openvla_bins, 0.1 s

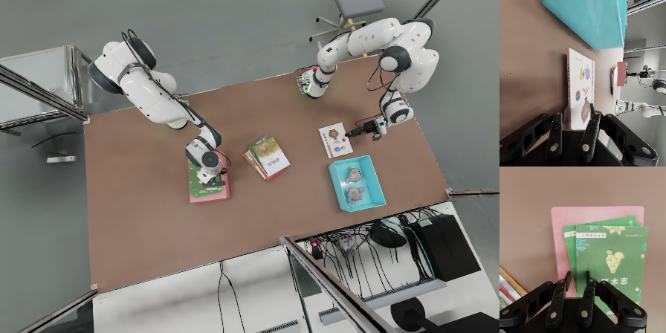R -211 45 1050, -12 21 97, -99 5 -14, 33. L 680 -218 1195, -83 32 46, -50 -5 -86, 46. Camera 1167, 0 -20 -98

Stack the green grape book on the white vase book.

126 128 128 128 128 128 101 134 126 128 128 128 128 132
